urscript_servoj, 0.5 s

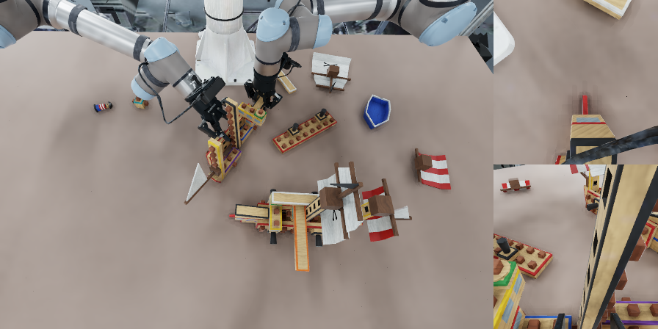R joints 17 -60 84 -26 80 24, 401 10 79, 44 62 -65, 81 -58 0, 51. L joints -16 -119 -107 -90 -99 -223, 276 118 51, 2 0 -100, 59 81 1, 32. Camera 803 7 704, -42 7 -91, 6 100 5
servoj([0.2937, -1.0503, 1.4722, -0.4532, 1.3931, 0.4179]) # right
rq_move(108) # right
servoj([-0.2834, -2.0727, -1.8597, -1.5731, -1.7333, -3.8927]) # left
rq_move(162) # left

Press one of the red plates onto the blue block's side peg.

servoj([0.2999, -1.0000, 1.3891, -0.4213, 1.3989, 0.4174]) # right
rq_move(107) # right
rq_move(254) # left
